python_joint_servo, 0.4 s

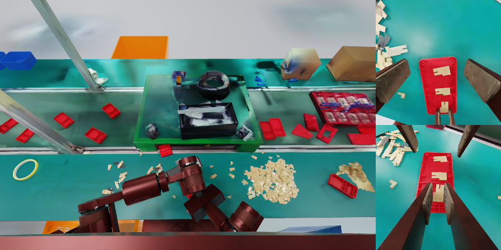R joints 94 -86 -139 -90 -9 49 21, 234 -25 32, 57 38 -73, 55 -83 0, 14. L joints 61 115 -18 -57 -11 91 -99, 305 24 36, 15 9 -98, 45 -89 -1, 74. Base. Head 0 57. Camera 82 1 798, 54 0 -84, 0 -100 0
right.servo_j([1.636, -1.507, -2.432, -1.579, -0.162, 0.849, 0.369])
right.gripper.move(0.014)
left.servo_j([1.057, 2.011, -0.311, -0.986, -0.187, 1.596, -1.728])
left.gripper.move(0.074)
base.move(0.000, 0.000, 0.000)
head.move(0.000, 1.001)

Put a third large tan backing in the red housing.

right.gripper.move(0.074)
head.move(0.000, 0.999)
